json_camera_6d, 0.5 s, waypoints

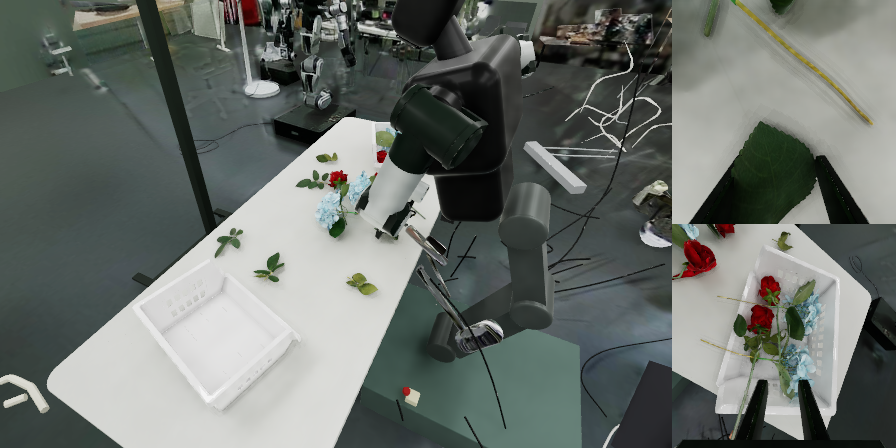R 470 -467 1543, -53 50 69, -9 -83 54, 31. L 187 25 1276, -16 61 78, 77 -41 48, 69. Camera 880, -1 -75 -66
{"right": {"position": [0.470, -0.467, 1.543], "rotation": [-0.846, -0.220, -0.486, -0.094, -0.835, 0.542], "gripper": 0.031}, "left": {"position": [0.187, 0.025, 1.276], "rotation": [-0.617, -0.679, 0.399, 0.770, -0.415, 0.485], "gripper": 0.069}}

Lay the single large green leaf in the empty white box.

{"right": {"position": [0.470, -0.466, 1.543], "rotation": [-0.845, -0.222, -0.486, -0.093, -0.835, 0.543], "gripper": 0.032}, "left": {"position": [0.186, -0.084, 1.183], "rotation": [-0.618, -0.680, 0.396, 0.770, -0.421, 0.479], "gripper": 0.028}}
